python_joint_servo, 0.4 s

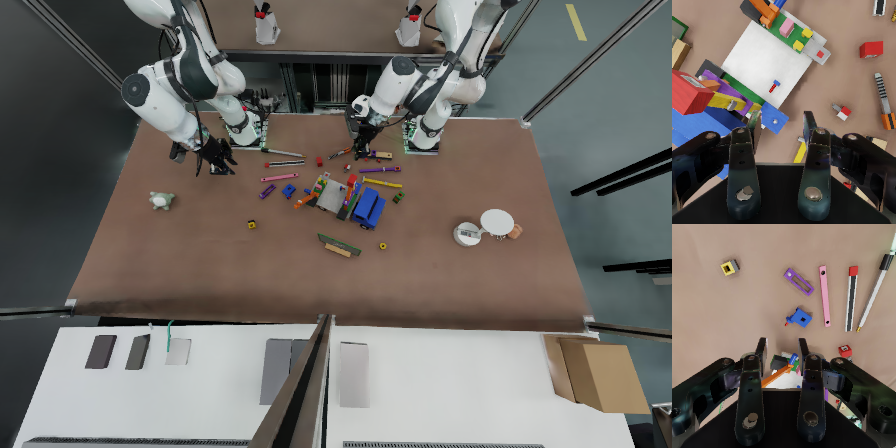R joints 8 -17 6 -124 10 105 104, 433 -369 364, -9 14 -99, -99 4 10, 33. L joints -17 -18 -33 -137 -23 138 43, 321 95 309, 12 -31 -94, -98 -20 -6, 38. Camera 877 25 1053, -31 0 -95, -2 100 0
right.servo_j([0.140, -0.293, 0.102, -2.164, 0.178, 1.835, 1.823])
right.gripper.move(0.033)
left.servo_j([-0.298, -0.310, -0.572, -2.384, -0.407, 2.416, 0.754])
left.gripper.move(0.038)

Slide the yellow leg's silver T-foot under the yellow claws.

right.servo_j([0.139, -0.240, 0.112, -2.108, 0.128, 1.830, 1.854])
left.servo_j([-0.294, -0.481, -0.519, -2.466, -0.525, 2.279, 0.511])
left.gripper.move(0.037)
